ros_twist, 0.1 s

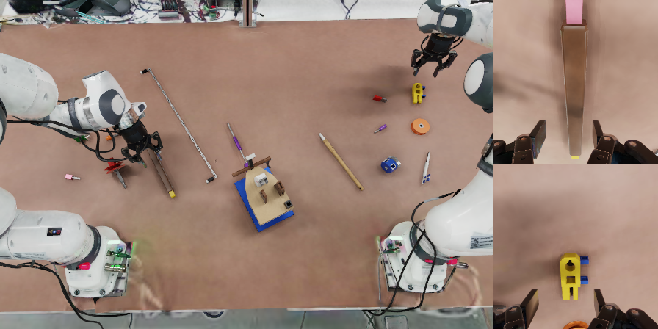R 619 -675 95, -28 -9 -96, -17 -98 14, 63. L 295 363 48, -44 -24 -86, 49 -87 0, 53. Camera -85 18 1042, 34 0 -94, -1 -100 -1

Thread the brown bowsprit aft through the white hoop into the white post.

right_twist: {linear: {x: 0.000, y: 0.000, z: 0.000}, angular: {x: 0.00, y: 0.00, z: 0.00}}
right_gripper: {position: 0.063}
left_twist: {linear: {x: -0.006, y: -0.001, z: -0.014}, angular: {x: 0.00, y: 0.00, z: 0.00}}
left_gripper: {position: 0.052}
